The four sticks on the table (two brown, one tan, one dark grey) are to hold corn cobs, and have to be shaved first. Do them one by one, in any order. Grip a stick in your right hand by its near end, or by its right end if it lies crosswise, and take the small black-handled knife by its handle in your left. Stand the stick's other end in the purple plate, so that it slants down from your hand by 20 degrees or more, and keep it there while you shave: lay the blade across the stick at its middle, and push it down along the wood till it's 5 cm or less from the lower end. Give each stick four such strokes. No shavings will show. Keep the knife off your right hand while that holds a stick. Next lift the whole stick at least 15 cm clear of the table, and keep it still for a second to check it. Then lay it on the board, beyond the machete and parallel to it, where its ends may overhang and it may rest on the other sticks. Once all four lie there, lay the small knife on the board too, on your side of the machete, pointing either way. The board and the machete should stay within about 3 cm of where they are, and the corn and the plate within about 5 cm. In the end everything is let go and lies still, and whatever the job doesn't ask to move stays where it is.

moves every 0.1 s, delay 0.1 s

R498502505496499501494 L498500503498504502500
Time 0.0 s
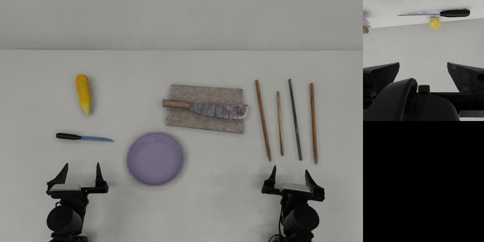C563 R582699311519521596402510518088 L421695312493511599400494494088

R497504510492498502494 L495499506497508504500
R494501518489497503487 L496496510496515507500
R492493524489496504490 L498493513496520509500
R491493527488496505485 L498492514496522511500
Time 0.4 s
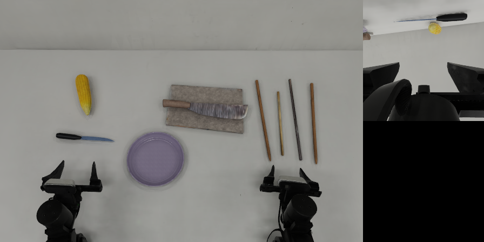C563 R581705315517538591402511514076 L417696314500518598401490502088

R491495527487496505490 L498491514496522511500
R490497528486495505485 L496493514496522511500
R490500527485495505490 L495495513495522511500
R489502526484495505485 L495498512495521511500
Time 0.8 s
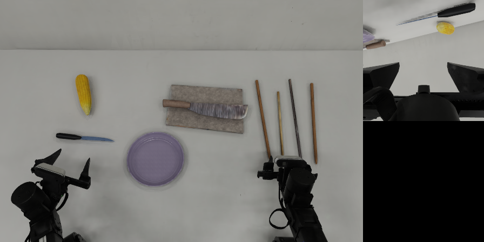C563 R578706324511556582401508507058 L413694320521527594406481527088

R489503526483496505490 L495500511494521511500
R489504526483496505485 L494503510493521510500
R490506525483496505490 L494504510493521510500
R492514518488497504492 L495506510493521509494
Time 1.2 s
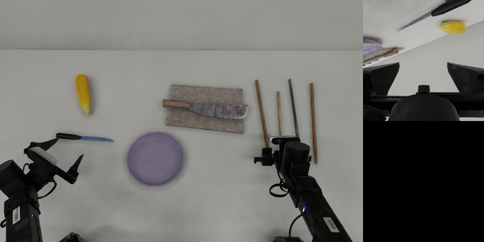C563 R575709333504574567400504501039 L408693325538539584418472550088

R494522511493498503500 L495507509493520509494
R497513506498499502500 L494508509493520508491
R498501507 L493510509493520508494
R498494507 L492513509492520508490
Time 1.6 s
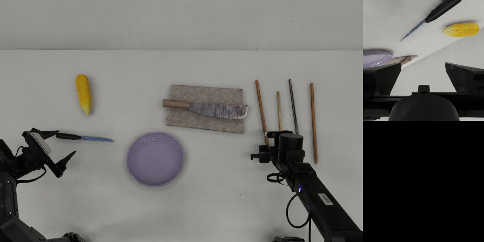C563 R573717335501581558400502499034 L403695331550552569436469570079

R498495506 L493514509491520508492
R498495506 L493514509491520508488
R498495506 L493515509491520508491
R499495505 L493516508491519507487
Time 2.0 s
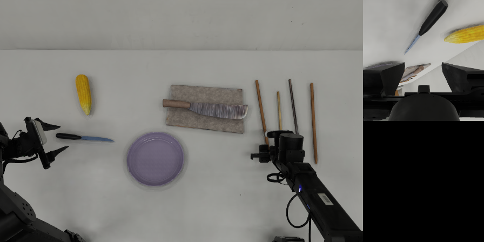C563 R573716336501581559400502498034 L397699337557564551458469586065

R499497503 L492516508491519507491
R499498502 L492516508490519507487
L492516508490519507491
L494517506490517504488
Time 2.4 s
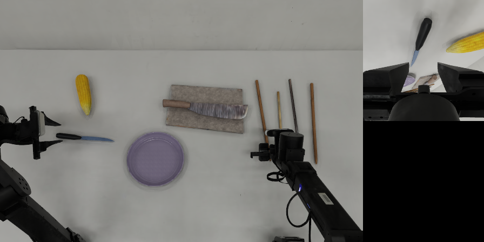C563 R573715337500580560400501498034 L392704343558576531483474595049

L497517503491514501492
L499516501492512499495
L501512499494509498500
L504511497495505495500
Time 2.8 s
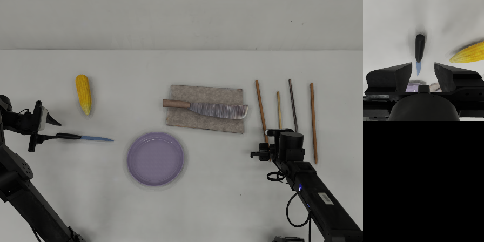C563 R573715337500580560400501498034 L388709346557580517500480598039

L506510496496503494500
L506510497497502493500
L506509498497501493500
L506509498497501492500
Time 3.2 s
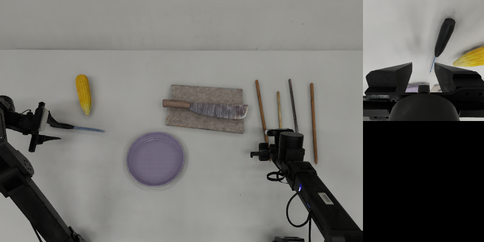C563 R573715337500580560400501498034 L388712346560579513503482598039

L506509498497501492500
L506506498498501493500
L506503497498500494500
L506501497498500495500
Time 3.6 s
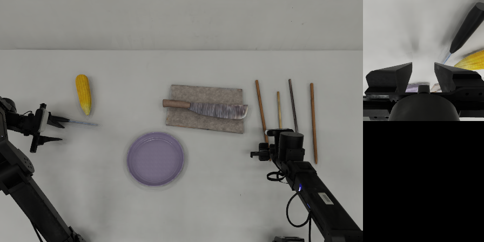C563 R573715337500580560400501498034 L388715347563577512504482598039

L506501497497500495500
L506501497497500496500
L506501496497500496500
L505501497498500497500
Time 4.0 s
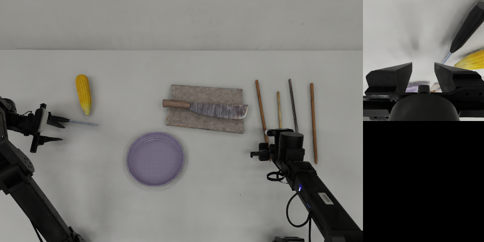C563 R573715337500580560400501498034 L388715347564576511503483598039

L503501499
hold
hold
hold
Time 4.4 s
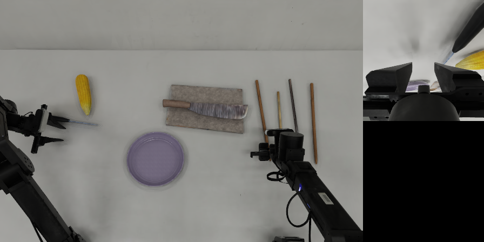C563 R573715337500580560400501498034 L389715346566575510503484599039

hold
L498498503501500504500
L495496506501499508500
L489494512502499515500
L485491515502499520500
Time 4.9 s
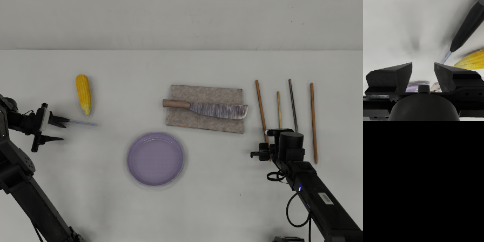C563 R573715337500580560400501498034 L389714348562578511504483599039

L482493519502498522500
L480496520502498522500
L477499523502497521500
L475499525503497522500
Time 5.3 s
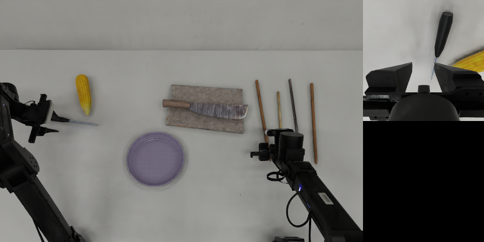C563 R573715337500580560400501498034 L383711355541590513508482598039

L475501525502497521500
L475502525502498521500
L481511517500498514500
L487520510498499507500
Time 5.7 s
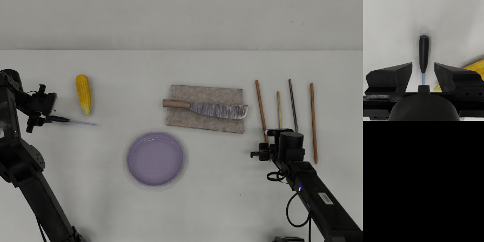C563 R573715337500580560400501498034 L376711363518597516511481598039

L492523505497499502500
L495521503497499500500
L496511502
L496504501
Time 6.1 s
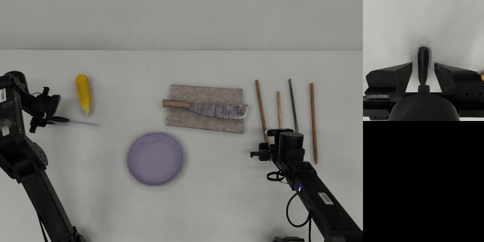C563 R573715337500580560400501498034 L374719365517598512511486598039

L496500501501499501461
L496500501501499501461
L496500502501499501476
L496499502501499501481
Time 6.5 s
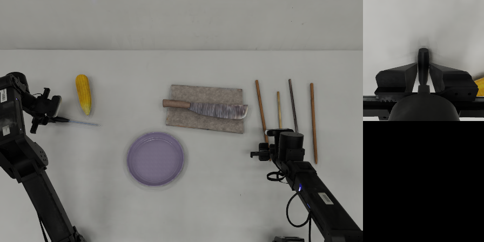C563 R573715337500580560400501498034 L374720365517598512511486598020

L497499501501500501481
L499500500500500501481
L504491494500497501490
L508482488500493501490
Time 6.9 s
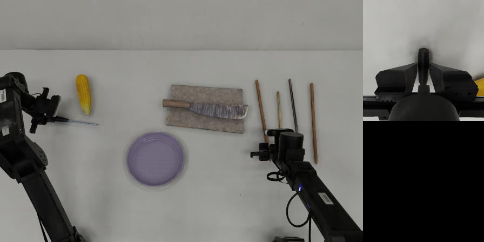C563 R573715337500580560400501498034 L373719364516598512510486598020

L513483484501487500490
L517491482501483500490
L518498480501480500490
L517499481502479500490
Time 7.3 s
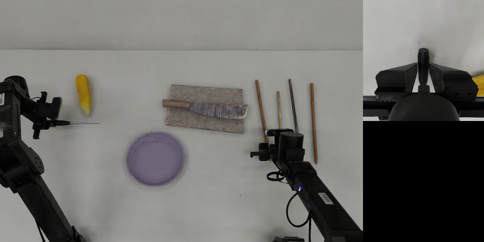C563 R573715337500580560400501498034 L379715356514598513494487599020

L516498482502479500490
L516498482502479500490
L517499481502479500490
L517498481502478500490
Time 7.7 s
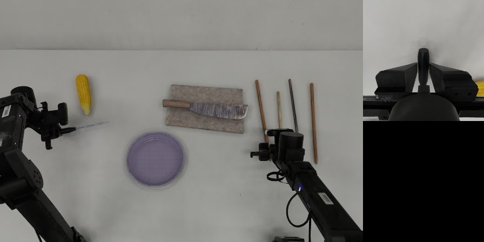C563 R573715337500580560400501498034 L385715347509598516469487594020

L516498482502478500490
L516498482502479500490
L510498490502486500490
L508501493502489500490
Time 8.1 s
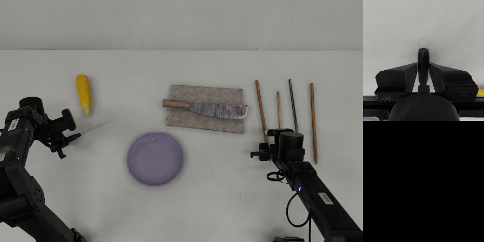C563 R573715337500580560400501498034 L392715338505598518447487584020

L508504492502490500490
L509504491502490500490
L505500497502494500490
L503502500502496501490
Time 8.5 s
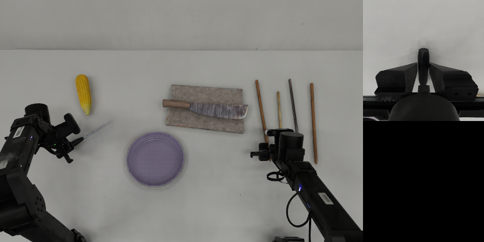C563 R573715337500580560400501498034 L395717334502598518437487577020

L502504501
L503505500
L502502502
L501500502
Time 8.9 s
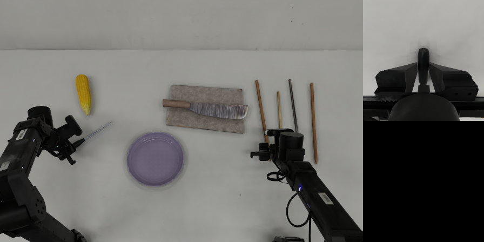C563 R573715337500580560400501498034 L396719333501598519435486575020

L501499502
L501499502501500500519
L501499502501500500519
L501499502501500500516
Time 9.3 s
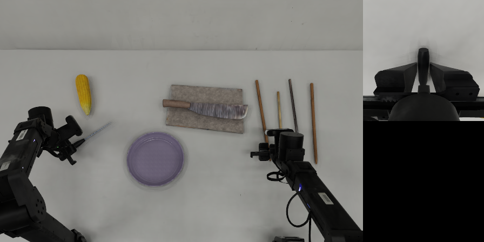C563 R573715337500580560400501498034 L396719333501598519435486574029

hold
hold
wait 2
L501498500502500496500
L501497500504500493500
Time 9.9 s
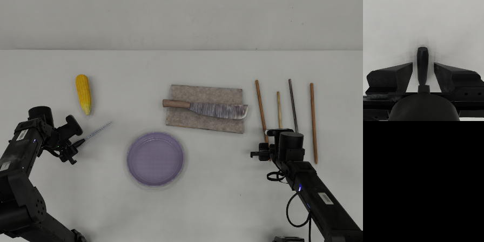C563 R573715337500580560400501498034 L396719333501598520435486574038

L500496501508501488500
L501496502510502485500
L501497503511503483500
L502498504512503482500
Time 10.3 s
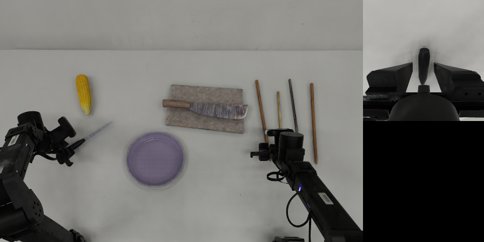C563 R573715337500580560400501498034 L396719333516595528432490573038

L502499504512503482500
L503499503512503483500
L503499503512503483500
L502498503512503483500
